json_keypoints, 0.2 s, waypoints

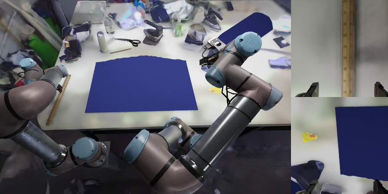R 369 -369 437, 49 -3 -87, 2 100 -2, 87. L 438 652 93, 1 1 -100, 12 99 1, 88. Camera -160 -29 1057, 48 1 -88, -1 -100 -2
{"right": {"points": [310.4, -365.7, 541.4, 367.4, -422.8, 437.7, 369.8, -315.5, 435.4]}, "left": {"points": [436.7, 650.4, 213.3, 444.4, 705.1, 93.9, 431.7, 598.2, 92.7]}}

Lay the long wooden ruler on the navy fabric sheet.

{"left": {"points": [431.4, 665.1, 197.5, 437.9, 717.8, 77.1, 424.5, 611.1, 77.8]}}
